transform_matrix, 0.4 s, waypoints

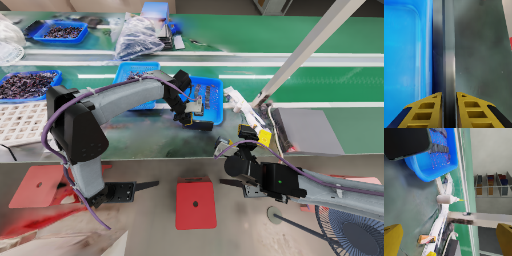R 208 -196 138, 94 -2 -33, 32 -20 93, 93. L 305 -12 87, -21 -47 -86, -98 15 16, 10. Camera 52 -2 560, 41 -3 -91, -3 -100 2
right matrix: 0.086 0.321 0.943 0.208 0.979 -0.201 -0.021 -0.196 0.183 0.925 -0.332 0.138; gripper: 0.093
left matrix: -0.054 -0.976 -0.209 0.305 -0.868 0.149 -0.474 -0.012 0.494 0.156 -0.855 0.087; gripper: 0.010

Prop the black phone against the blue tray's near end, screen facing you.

right matrix: 0.087 0.322 0.943 0.208 0.979 -0.201 -0.022 -0.196 0.183 0.925 -0.332 0.138
left matrix: -0.051 -0.976 -0.213 0.310 -0.866 0.149 -0.477 -0.013 0.497 0.160 -0.853 0.082; gripper: 0.000
